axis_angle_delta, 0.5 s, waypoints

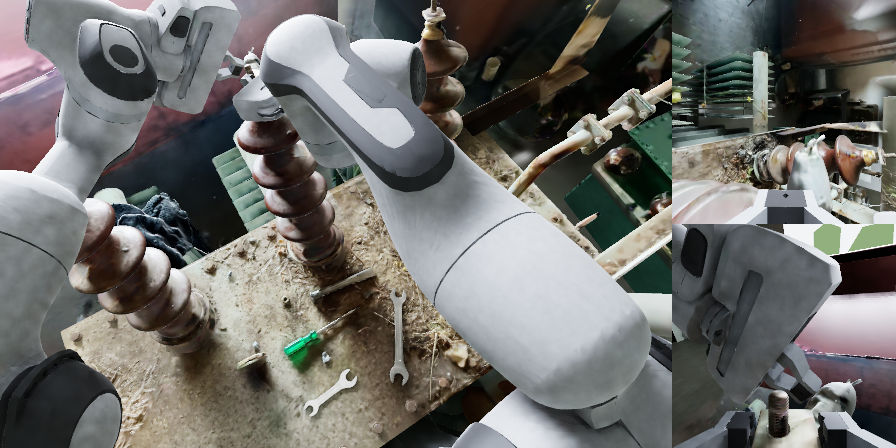R 692 19 504, 51 77 -38, 80 -59 -13, 35. L 744 66 472, 30 -71 -64, 26 -58 77, 0. Camera 211 -71 953, 41 -2 -91, -10 -100 -2

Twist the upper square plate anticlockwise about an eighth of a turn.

right position: 0.6 -0.2 -0.1; rotation: 0.28 0.15 0.95 22.9; gripper: 3.0
left position: 0.2 -0.2 -0.5; rotation: 0.95 -0.10 0.31 0.8
